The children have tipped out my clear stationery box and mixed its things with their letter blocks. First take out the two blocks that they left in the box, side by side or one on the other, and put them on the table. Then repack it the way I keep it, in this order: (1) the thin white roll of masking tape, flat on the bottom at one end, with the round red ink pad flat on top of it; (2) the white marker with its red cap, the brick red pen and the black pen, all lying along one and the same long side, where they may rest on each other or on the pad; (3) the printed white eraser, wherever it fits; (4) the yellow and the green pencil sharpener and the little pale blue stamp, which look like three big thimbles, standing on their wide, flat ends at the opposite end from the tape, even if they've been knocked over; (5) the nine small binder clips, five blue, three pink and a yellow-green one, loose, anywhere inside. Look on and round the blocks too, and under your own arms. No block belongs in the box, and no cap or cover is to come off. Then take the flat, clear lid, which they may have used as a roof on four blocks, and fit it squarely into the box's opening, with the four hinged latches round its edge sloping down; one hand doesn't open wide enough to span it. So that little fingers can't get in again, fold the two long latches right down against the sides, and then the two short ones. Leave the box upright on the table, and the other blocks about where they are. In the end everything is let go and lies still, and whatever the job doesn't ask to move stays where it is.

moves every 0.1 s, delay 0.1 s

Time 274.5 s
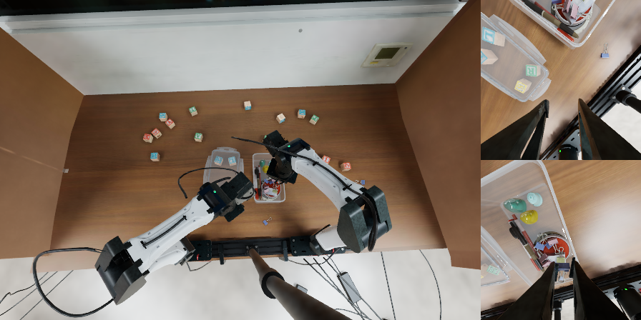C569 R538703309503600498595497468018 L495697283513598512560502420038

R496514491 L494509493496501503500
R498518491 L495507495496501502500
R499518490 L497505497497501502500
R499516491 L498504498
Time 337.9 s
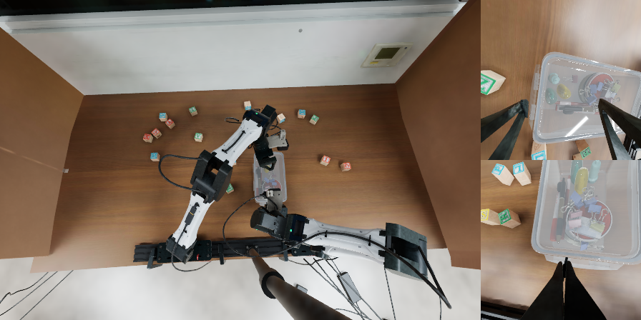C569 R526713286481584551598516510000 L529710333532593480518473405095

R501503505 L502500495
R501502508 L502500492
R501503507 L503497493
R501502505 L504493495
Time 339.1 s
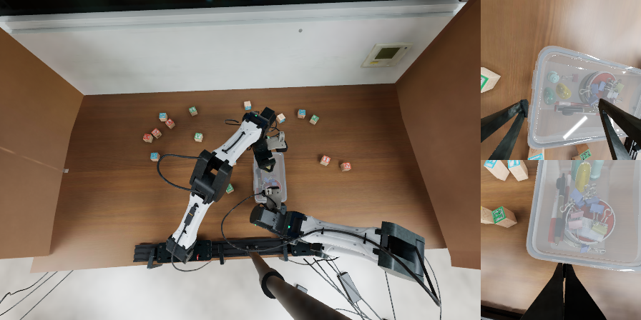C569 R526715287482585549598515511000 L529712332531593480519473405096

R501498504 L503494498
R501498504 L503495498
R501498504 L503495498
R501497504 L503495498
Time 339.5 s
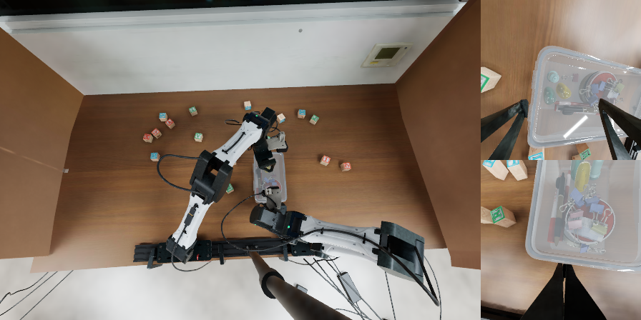C569 R526715287482585549598514511000 L529711332531593481519474405096

R501497503 L503495499
R501497503 L503495499
R501497503 L503495499
R501497503 L503496499
R499499498498500501500 L503495504502500498500
R498500492495498502500 L503494509505500499500
R495493490495497506500 L503489512508500498500
R491486488494496511500 L503484516511500498500
R486476488496495516500 L501478516511499498500
R483472488497494519500 L497477518511498498500
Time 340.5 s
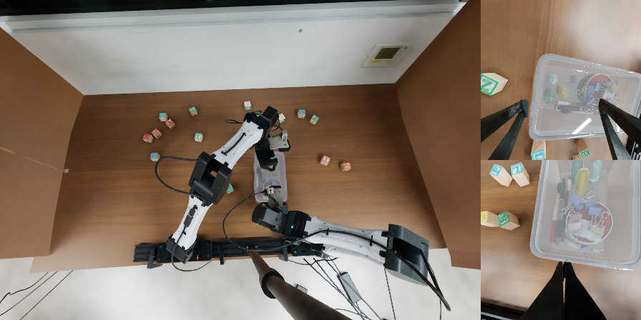C569 R526710288477583551597521510000 L531705332534593485516479404096

R490470489493494510540 L489480522512497504500
R499470490487495501540 L484481526513496510500
R503473490484495495540 L477487526513496517500
R500477489483494496540 L476491527514496519500
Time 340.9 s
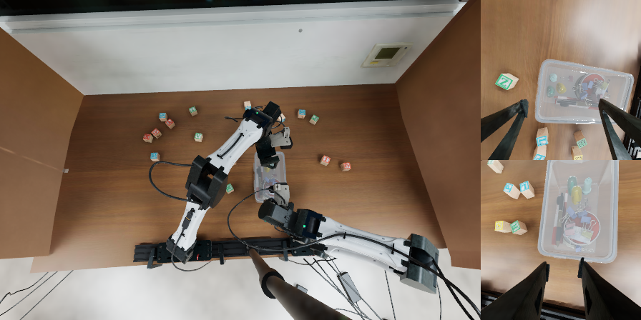C569 R530701289479585548598520506048 L530697332530595491516485402096

R501486486483494495540 L475501525512495519500
R494492486487493500528 L479509524509495515500
R496486488486494499513 L476507526510495517500
R504479488482495494500 L472502527511495521500
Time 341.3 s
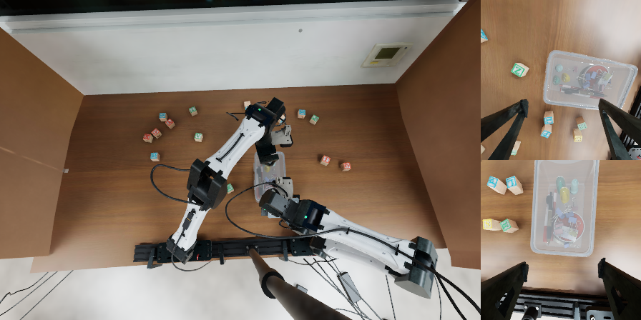C569 R535697289490592539599509504095 L525692333519598497519493402096

R498481490485495498500 L477506527510496518500
R487488490490495504500 L484515526509496513500
R486496487492494506500 L487522523505496511500
R487498486492495506500 L488523520504496509500
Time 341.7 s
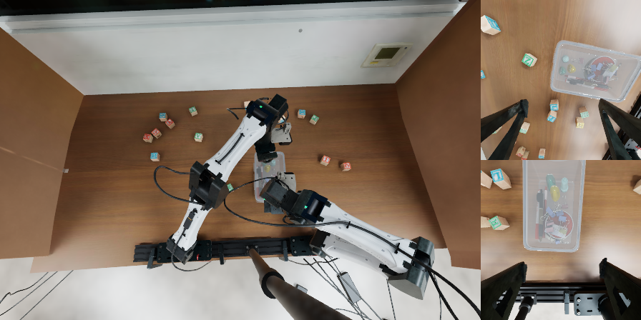C569 R538693290497594533600502504095 L523688334510599503520501402096

R487497487492496506500 L489522520503497508500
R487497487493496506500 L489521519503497508500
R488498489494497506500 L490520515502497507500
R492500490495498504500 L492512512502498505500
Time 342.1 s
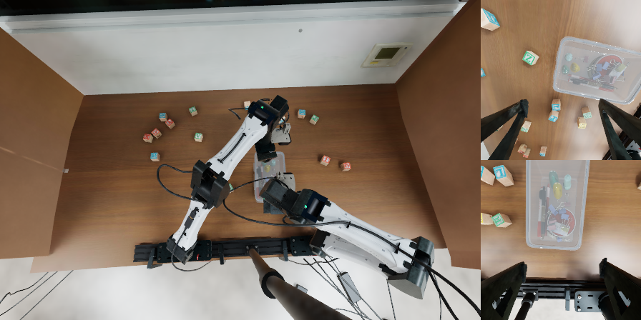C569 R536693289494595530600505505095 L522693337505600504521503402096

R494500492496498503500 L495502509502498502500
R496499495497499502500 L496499506
R497499498 L498499503
hold
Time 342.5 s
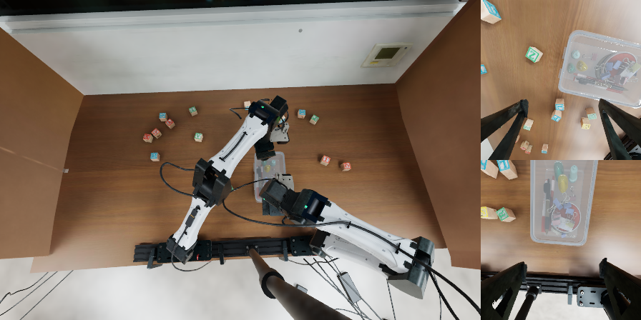C569 R535693287491596526599508506095 L520694339503600507522506403096

hold
hold
hold
hold
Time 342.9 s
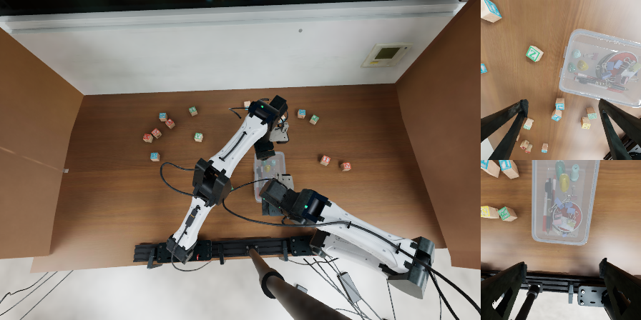C569 R535693287491596526599508506095 L520694339503600506522506403096

hold
hold
hold
hold
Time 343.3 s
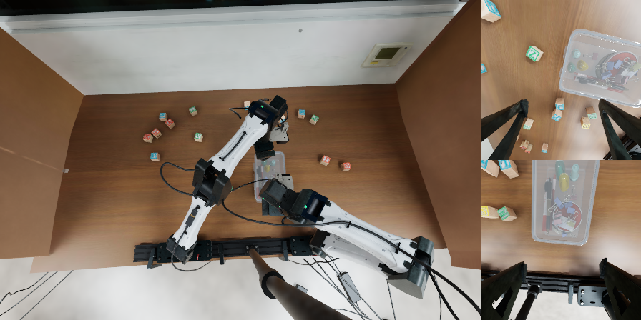C569 R535693287491596526599508506095 L520694339503600506522505403096

hold
hold
hold
hold
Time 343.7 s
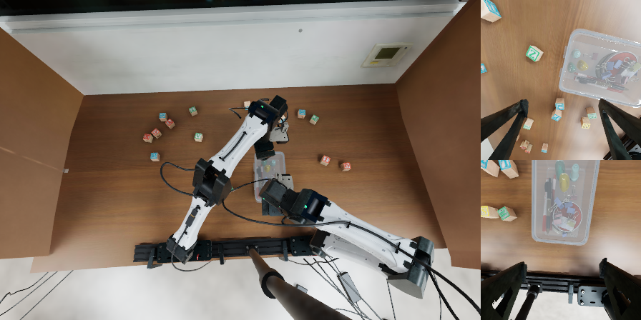C569 R535693287491596526599508506095 L520694339503600506522505403096

hold
hold
hold
hold
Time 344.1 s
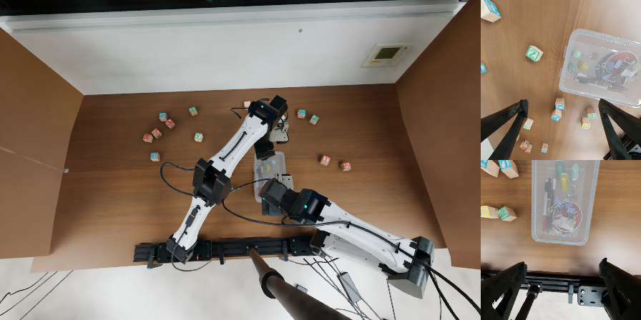C569 R535693287491596526599508506095 L520694339503600506522505403096

done
